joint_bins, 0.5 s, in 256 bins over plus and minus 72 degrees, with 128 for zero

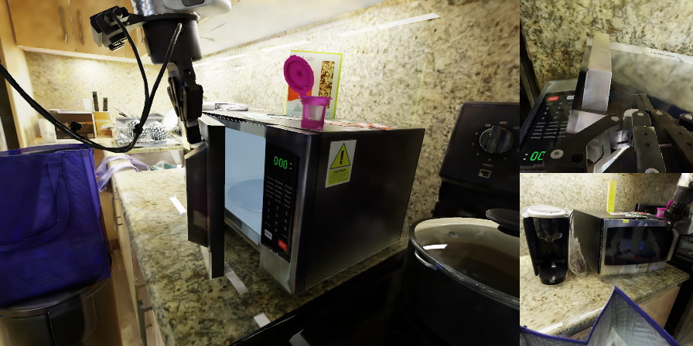R joints -4 -9 -4 -120 -2 123 11, 553 -82 263, 18 -4 -98, 28 96 1, 0. Camera 318 -450 328, 71 65 -28, 68 -73 5

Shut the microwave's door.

127 137 127 139 130 127 123 0
